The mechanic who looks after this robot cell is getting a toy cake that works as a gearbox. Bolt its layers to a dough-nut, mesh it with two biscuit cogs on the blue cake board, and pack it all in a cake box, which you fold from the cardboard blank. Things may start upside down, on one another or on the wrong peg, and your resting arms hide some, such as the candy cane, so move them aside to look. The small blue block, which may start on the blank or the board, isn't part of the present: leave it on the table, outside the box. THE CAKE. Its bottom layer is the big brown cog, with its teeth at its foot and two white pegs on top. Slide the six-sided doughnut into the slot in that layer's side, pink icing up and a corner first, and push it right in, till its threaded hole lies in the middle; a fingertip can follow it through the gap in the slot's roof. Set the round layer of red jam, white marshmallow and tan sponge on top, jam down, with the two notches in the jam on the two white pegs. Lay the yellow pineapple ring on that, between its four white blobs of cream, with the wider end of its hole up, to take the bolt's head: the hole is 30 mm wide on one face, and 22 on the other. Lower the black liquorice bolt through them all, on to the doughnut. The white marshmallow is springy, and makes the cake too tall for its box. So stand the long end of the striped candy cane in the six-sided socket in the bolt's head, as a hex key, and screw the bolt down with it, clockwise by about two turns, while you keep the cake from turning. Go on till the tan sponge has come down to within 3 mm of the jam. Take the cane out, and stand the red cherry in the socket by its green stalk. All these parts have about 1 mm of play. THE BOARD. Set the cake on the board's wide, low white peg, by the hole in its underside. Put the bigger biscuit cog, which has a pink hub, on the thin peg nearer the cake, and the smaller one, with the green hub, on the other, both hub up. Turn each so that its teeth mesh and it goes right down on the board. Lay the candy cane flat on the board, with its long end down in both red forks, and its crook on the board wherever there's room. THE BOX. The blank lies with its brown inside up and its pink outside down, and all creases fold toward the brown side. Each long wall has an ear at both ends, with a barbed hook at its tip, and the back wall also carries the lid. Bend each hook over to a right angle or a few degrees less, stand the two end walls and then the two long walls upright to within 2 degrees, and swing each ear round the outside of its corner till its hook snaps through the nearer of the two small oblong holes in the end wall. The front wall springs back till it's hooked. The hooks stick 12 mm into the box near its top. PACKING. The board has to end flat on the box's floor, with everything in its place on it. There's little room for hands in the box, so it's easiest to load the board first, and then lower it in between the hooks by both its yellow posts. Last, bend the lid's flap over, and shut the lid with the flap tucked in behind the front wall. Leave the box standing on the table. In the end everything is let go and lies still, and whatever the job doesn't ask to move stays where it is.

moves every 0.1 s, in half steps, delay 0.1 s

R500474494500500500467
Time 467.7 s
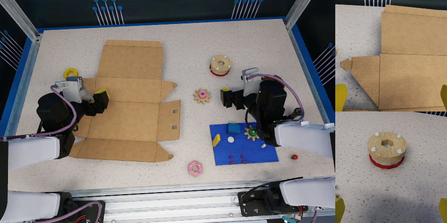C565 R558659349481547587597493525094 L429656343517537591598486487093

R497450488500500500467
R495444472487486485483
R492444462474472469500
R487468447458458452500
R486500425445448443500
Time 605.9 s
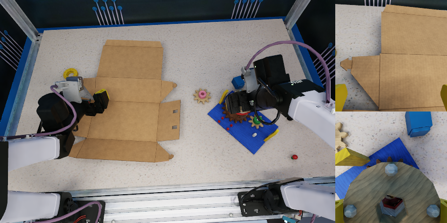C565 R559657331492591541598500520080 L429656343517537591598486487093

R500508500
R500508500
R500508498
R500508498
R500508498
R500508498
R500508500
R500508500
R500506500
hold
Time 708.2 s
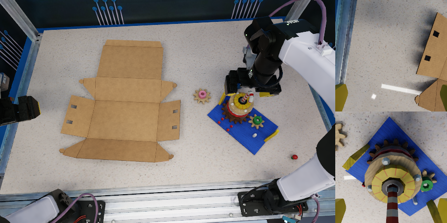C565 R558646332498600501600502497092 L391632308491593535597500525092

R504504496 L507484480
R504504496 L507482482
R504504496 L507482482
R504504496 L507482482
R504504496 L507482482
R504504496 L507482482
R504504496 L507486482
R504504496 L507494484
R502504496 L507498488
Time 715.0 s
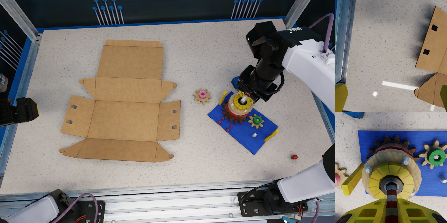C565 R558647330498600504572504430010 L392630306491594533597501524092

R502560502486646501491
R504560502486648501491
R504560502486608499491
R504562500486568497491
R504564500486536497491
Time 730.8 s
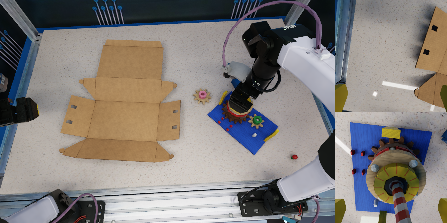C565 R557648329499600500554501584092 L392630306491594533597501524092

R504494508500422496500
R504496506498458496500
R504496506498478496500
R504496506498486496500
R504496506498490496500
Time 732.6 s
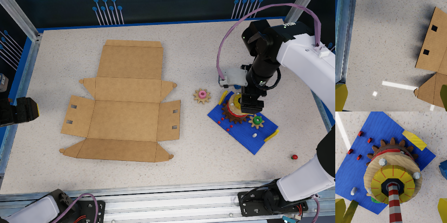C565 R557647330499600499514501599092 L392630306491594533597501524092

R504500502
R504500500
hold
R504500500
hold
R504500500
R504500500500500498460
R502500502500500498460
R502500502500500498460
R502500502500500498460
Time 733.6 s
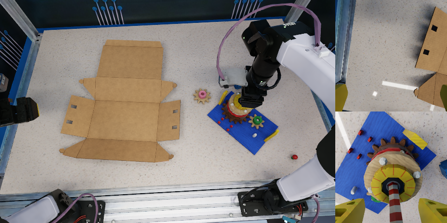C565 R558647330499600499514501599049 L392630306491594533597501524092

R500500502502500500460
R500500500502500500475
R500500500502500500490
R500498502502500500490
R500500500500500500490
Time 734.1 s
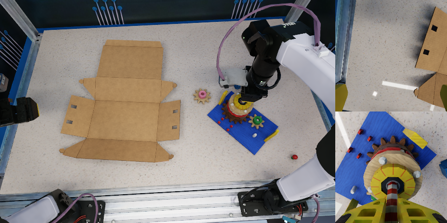C565 R558647330500600499514501599011 L392630306491594533597501524092

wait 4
R500504500
R500514500
R502524500
R502526500
R502532500
R502534500
R502540500500546500490
R502544500500592500490
R502546500500630500490
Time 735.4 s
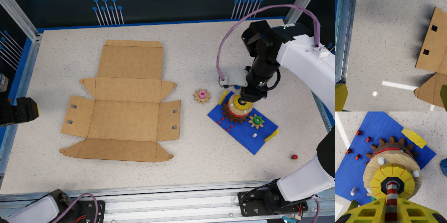C565 R558648330500600500521500598011 L392630306491594533597501524092

R502550500498652500490
R502552498496662500490
R502552496494668502490
R502554496494670502490
R502554496494672502490
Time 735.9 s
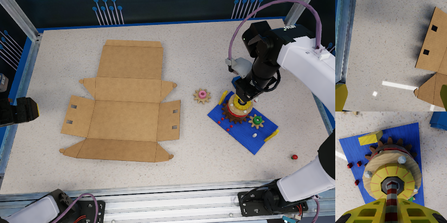C565 R558648330500600502588499548011 L392630306491594533597501524093

R502556496494672502490
R500554496494674502490
R500554496494674504490
R500554496494674504490
R500554496494672504490
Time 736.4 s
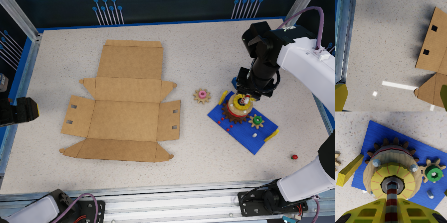C565 R558648331501600502588501453011 L392630306491594533597501524093

R500554496494672504490
R500554494494674504490
R498556496494674506490
R498554496494628504490
R498556496492582504490
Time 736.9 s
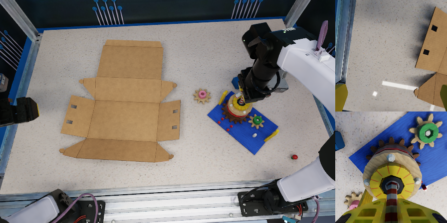C565 R558649331501600502510502401011 L392630306491594533597501524093

R498556498492546502490
R498558496492526502490
R500500500500500500490
R500500500500500500490
R500500502
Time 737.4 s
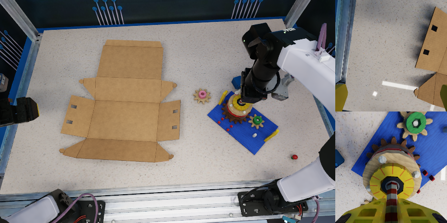C565 R558649330501600502488502401011 L392630306491594533597501524093

R500504502
R500504502
R500504502
R500504502
R500504502
R500504502
R500504502
R500504502
R500504502
R500504502498498502540
R498504502496496502540
R498504502496492502540
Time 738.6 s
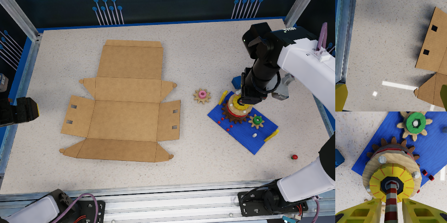C565 R558649330501600502488502401034 L392630306491594533597501524093

R498500502496486504540
R498496502498474504538
R496494502500462504520
R496494502500442502500
R496494502500428502500
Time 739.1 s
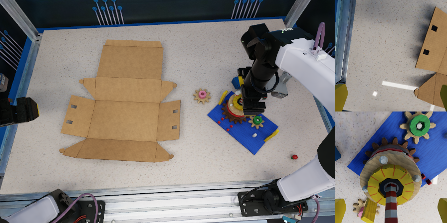C565 R558650330501600500498500400092 L392630306491594533597501524093

R496492502500398502500
R496492502498372502500
R496492502498354502500
R496492502498346502500
R498492500498342500500
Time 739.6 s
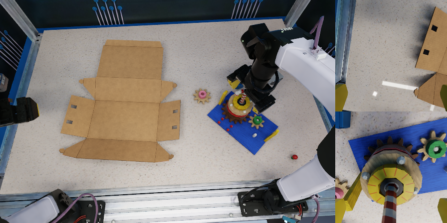C565 R558650331501600500562500422092 L392630306491594533597501524093

R496490500500338500500
R496490500498338500500
R498490500498336500500
R498490500500336500500
R498492500498336500500
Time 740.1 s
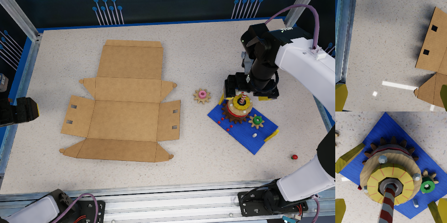C565 R558650330501600500600499505092 L392630306491594533597501524093

R498490500498336500500
R498490500498336500500
R496490500498336500500
R496490500500336500500
R496490500500380500500
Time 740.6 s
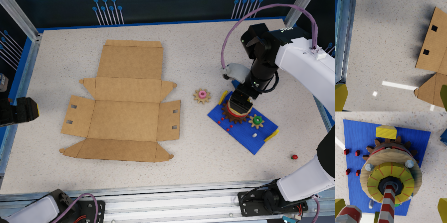C565 R558650330501600500552499585092 L392630306491594533597501524093

R498490500500424502500
R498490500500460502500
R498490500500478502500
R498490500500488502500
R498490500500494502500
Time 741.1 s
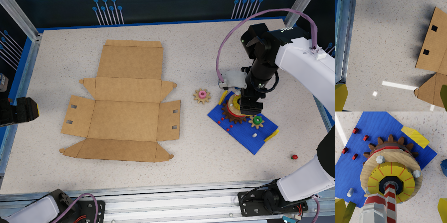C565 R558650330501600500515500599092 L392630306491594533597501524093

R498490500
R498490500
R498490500
R498490500
R498492498
R498494498
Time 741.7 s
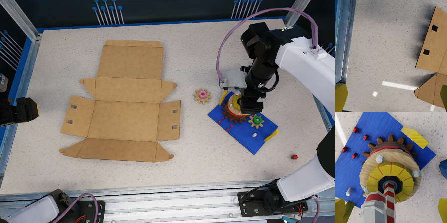C565 R558649331501600501513499599092 L392630306491594533597501524093

R498496496
R498496498
R498498498
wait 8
R498498500500500502460
R498498500500500502460
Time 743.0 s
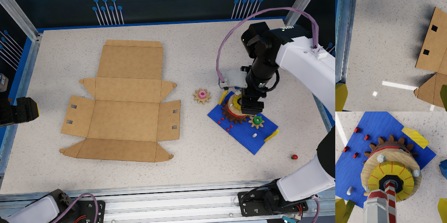C565 R558649330501600500513500599083 L392630306491594533597501524093

R498498500500500500460
R500498500500500500460
R500498500500500500460
R500500500500500500475
R500500500500500500489
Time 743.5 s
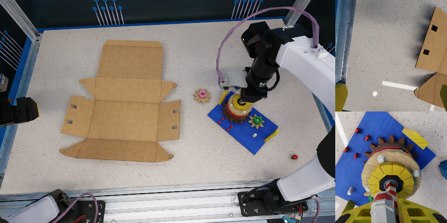C565 R558648330500600500512500599011 L392630306491594533597501524093

R500500500500500500490
R500500500500500500490
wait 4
R498506500
R498514498
R496524498
R496528498
R496530498
R496534498
R496538498500546502490
R496542498500592502490
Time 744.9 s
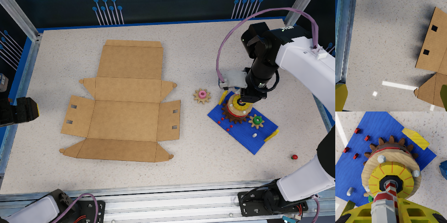C565 R558649330500600500514499599011 L392630306491594533597501524093

R496546498498630502490
R496550498496650502490
R498554496496660502490
R498556496496666504490
R496558496494670504490
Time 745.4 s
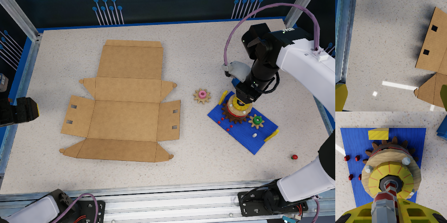C565 R558649330500600502570499571011 L392630306491594533597501524093

R496558496492670504490
R496560498492672504490
R496560498492672504490
R496562498492672504490
R496562498492672504490
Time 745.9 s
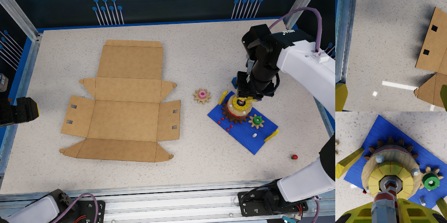C565 R558650330500600503596501472011 L392630306491594533597501524093

R496562498492672504490
R496564498492674504490
R496566498492674506490
R496566498492674506490
R496564500494628504490
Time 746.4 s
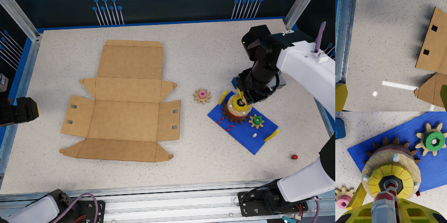C565 R558650330501600503538502408011 L392630306491594533597501524093

R494564502494582504490
R494564502494546502490
R494564502494528502490
R500500500500500500490
R500500500500500500490
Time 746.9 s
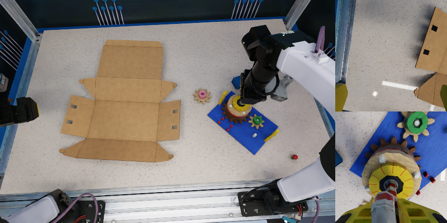C565 R558650330501600503489503401011 L392630306491594533597501524093

R500504498
R500506500
R500506500
R500506500
R500506500
R500506500
R500506500
R500506500
R500506500
R500506500
R500506500496498500540
R500506500494496500540
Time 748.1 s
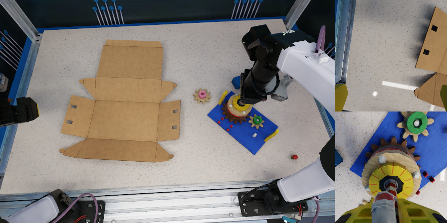C565 R558650330500600503489503401016 L392630306491594533597501524093

R500506500494490500540
R502502500496484498540
R504496500498472496538
R504496502500462496519
R504496502500442496500
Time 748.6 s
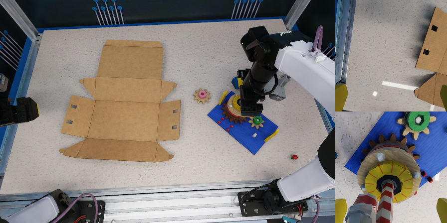C565 R557651330498600500497500400091 L392630306491594533597501524093

R506496502500426496500
R504496502500396496500
R504496502500372494500
R504496502502354494500
R506494504502344494500
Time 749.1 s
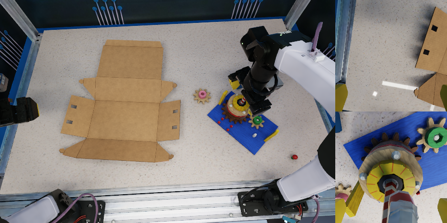C565 R557652330498600500547501412092 L392630306491594533597501524093

R506494504502340496500
R506494504502336496500
R504494504502336496500
R504494504502334494500
R504494504502334494500
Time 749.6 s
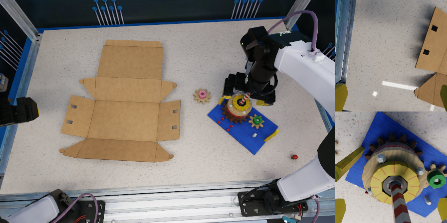C565 R557652330498600500597502477092 L392630306491594533597501524093

R504494506502336494500
R504494506502336494500
R504494506502334494500
R504494506502334496500
R504494506504334496500
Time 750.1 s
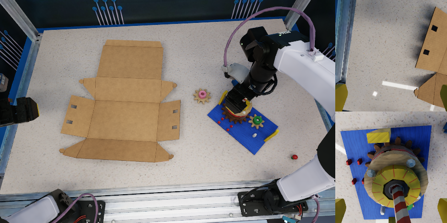C565 R557652330498600499568502574092 L392630306491594533597501524093

R504492506502378496500
R504492504502422496500
R504492504502458496500
R504494504502478496500
R504492504502488496500
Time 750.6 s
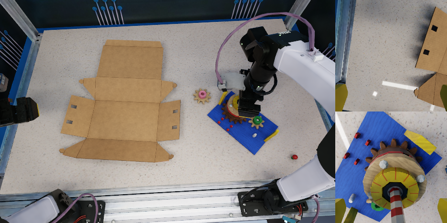C565 R557652330498600499516501599092 L392630306491594533597501524093

R504494504502492496500
R504494504502494496500
R504492504502496496500
R504492504502496496500
R502492504502496496500
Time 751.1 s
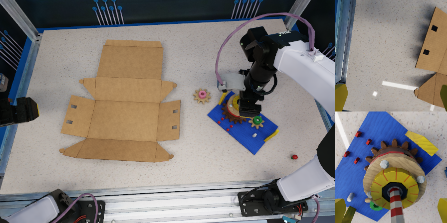C565 R557652330498600499513501599092 L392630306491594533597501524093

R504494504502496496500
R504492504502496496500
R504492504502496496500
R504494504
R504494504
R504494504
R504492504
R504492504
R504492504
R504492504
R504492504
R502494504
R502494502
hold
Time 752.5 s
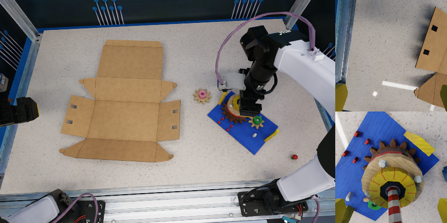C565 R557651330498600500512500599092 L392630306491594533597501524093

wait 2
R502496498
R500494498
R500494498
R500496498
hold
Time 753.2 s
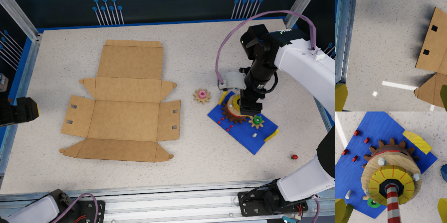C565 R558650330499600501512500599092 L392630306491594533597501524093

hold
hold
hold
hold
R500500500500498500460
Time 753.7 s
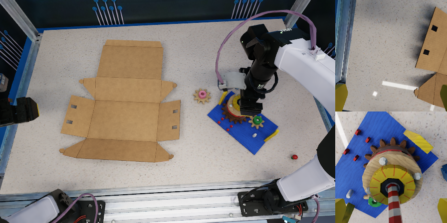C565 R558650330499600500511500599092 L392630306491594533597501524093

R500500500500498500460
R500500500500500500460
R500500500500500500460
R500500500500500500460
R500500500500500500475
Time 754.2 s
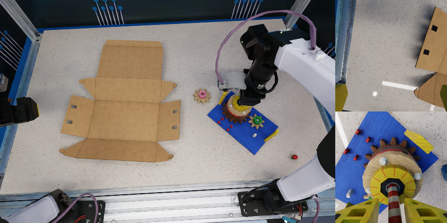C565 R558650330500600500511500599018 L392630306491594533597501524093

R500500500500500500489
R500500500500500500489
R500500500500500500489
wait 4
R502506500
R502516500
R502524502
R502528502
R502530500
R502536502
R502542502500538500490
R502544502500574500490
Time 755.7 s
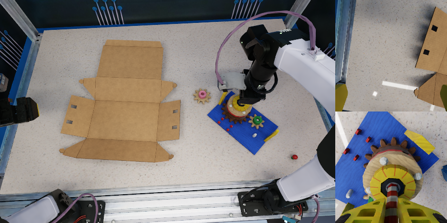C565 R558651330500600500511500599012 L392630306491594533597501524093

R502546500500606502490
R504548496498624502490
R504552496496632502490
R504554496494638502490
R504554496494640502490
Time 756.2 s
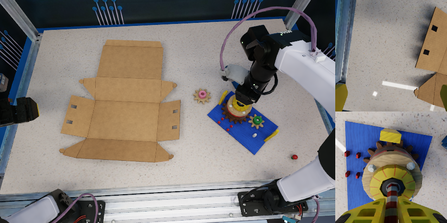C565 R558651330499600502564499577012 L392630306491594533597501524093

R504556496494642502490
R504556494494606502490
R504556494494570502490
R502556494494540500490
R502554496494526502490
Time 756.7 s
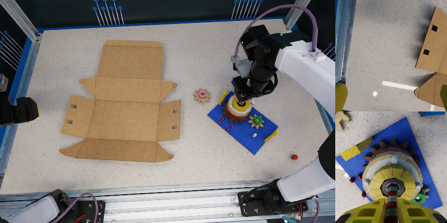C565 R558651331500600503596499528012 L392630306491594533597501524093

R500500500500500500490
R500500500500500500490
R500504498
R500504500
R500504500
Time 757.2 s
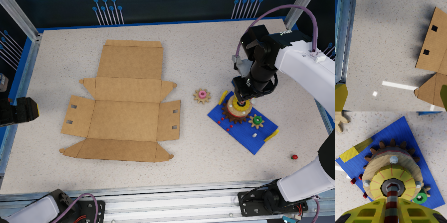C565 R558651331500600503597499526012 L392630306491594533597501524093

R500504500
R500504500
R500504500
R500504500
R500504500
R500504500
R500504500
R500498500
R500492500
R500492500
R500492500
R500492500496530502490
R500494500494558502490
R500494500494580502490
R500494500498592502490
R500494500498570502490
R500494500500546504490
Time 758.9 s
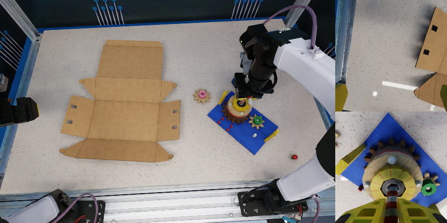C565 R558650331501600500600499493012 L392630306491594533597501524093

R500494500500526502490
R500496500500516502490
R500496500500512502490
R500496500500508502490
R500496502500506502490
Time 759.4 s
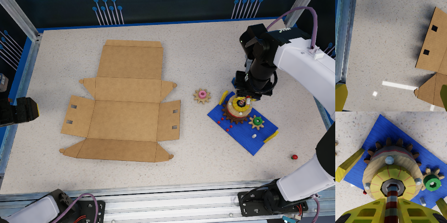C565 R558650331501600500598499480012 L392630306491594533597501524093

R500496502500506502490
R500496502500506502490
R500496502500506502540
R500496502500506502540
R500496502500504502540
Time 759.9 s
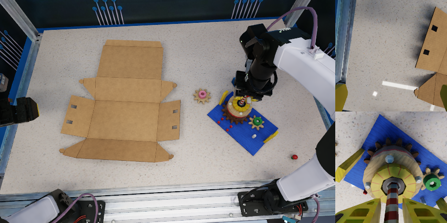C565 R558650331501600500598499478035 L392630306491594533597501524093

R500496502500502502540
R498496500500500502538
R498496500500500502519
hold
hold
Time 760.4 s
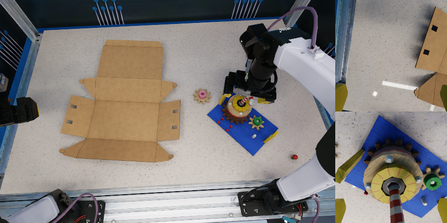C565 R558650331501600500597499477092 L392630306491594533597501524093

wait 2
R502500498
R502504496
R502506496
R500506496
R500506496
R500506496
R500504496
R500506496
R500506496
R500506496
R502506496489516515500
R504508494475532529500
R508508494466546540500
R506504494460554544500
R497498490458556548500
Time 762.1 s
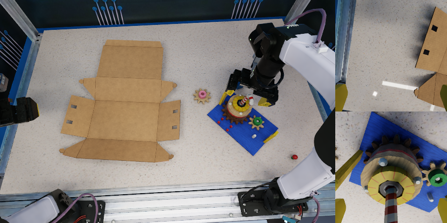C565 R559652331488599491592508462092 L392630306491594533597501524093

R491494486458556550500
R491492486456556550500
R491490486456558550500
R490488491459558552500
R490486491459560552500
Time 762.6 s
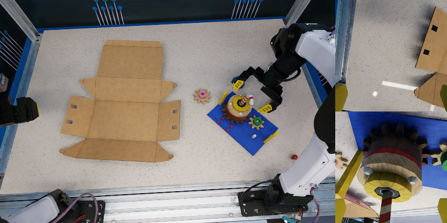C565 R562654331456587479569518430092 L392630306491594533597501524093

R490486491459562554500
R487488489457562554500
R487490485455562556500
R487490489455564556500
R490488491455564556500
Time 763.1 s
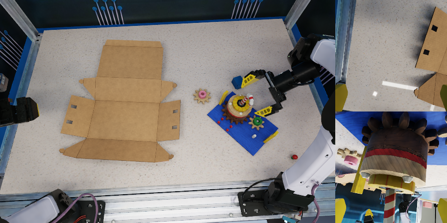C565 R563653331429569485537517409092 L392630306491594533597501524093

R492488496457566556500
R492488502470548544500
R492488506481530529500
R495490510491516516500
R494494506493510512500
